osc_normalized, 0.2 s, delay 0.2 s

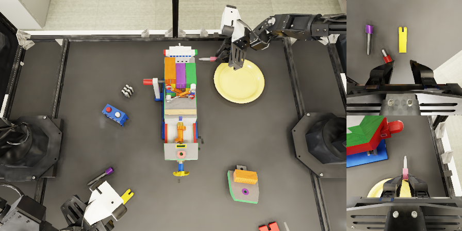R 294 -142 66, 10 57 -81, 98 -19 -2, 13. L -195 200 63, 13 -12 -98, -70 -71 0, 38. Camera -119 9 684, 32 0 -95, -1 -100 -1

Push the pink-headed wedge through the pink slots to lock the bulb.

[-0.039, 0.082, 0.021, 0.101, -0.045, 0.073, 1.00, 0.000, 0.000, 0.000, 0.000, 0.000, 0.000, -0.21]
